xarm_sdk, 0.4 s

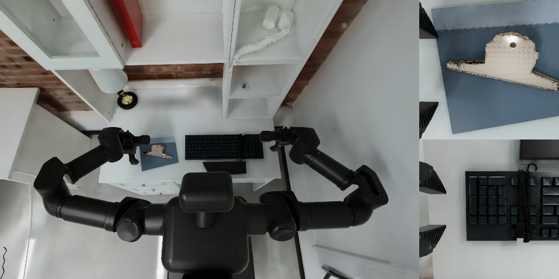R 377 -356 74, 15 7 -99, 99 -1 15, 48. L 357 395 1, 0 5 -100, -100 0 0, 90. Camera 1 -21 1154, 35 0 -94, -3 -100 -1
right.set_servo_cartesian([377.4, -356.0, 74.1, 171.4, -3.9, 89.8])
right.set_gripper_position(382)
left.set_servo_cartesian([357.1, 394.5, 0.8, -179.8, 3.0, -89.7])
left.set_gripper_position(710)

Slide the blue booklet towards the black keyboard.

right.set_servo_cartesian([377.5, -356.1, 74.2, 171.4, -3.9, 89.7])
right.set_gripper_position(395)
left.set_servo_cartesian([358.0, 399.4, 73.7, -179.5, 2.8, -89.7])
left.set_gripper_position(707)
